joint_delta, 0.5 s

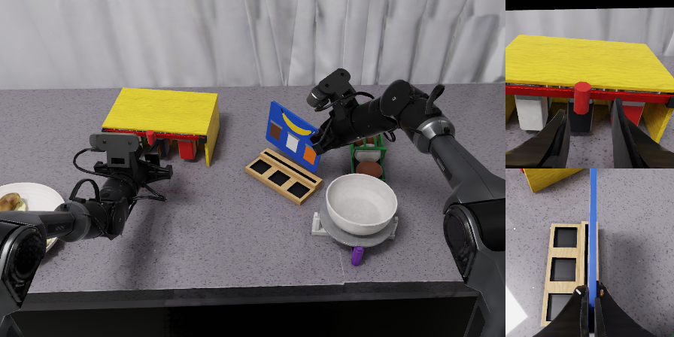R joints 8 101 -90 34 52 -53, 451 -127 141, 47 50 -73, 74 -67 1, 4. L joints -12 93 -43 -5 -35 -1, 455 208 102, 97 -14 -19, -13 -99 6, 37. Camera -251 0 726, 72 0 -69, 0 -100 0

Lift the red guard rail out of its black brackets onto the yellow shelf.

R498500500512504497496 L506529501490434539501
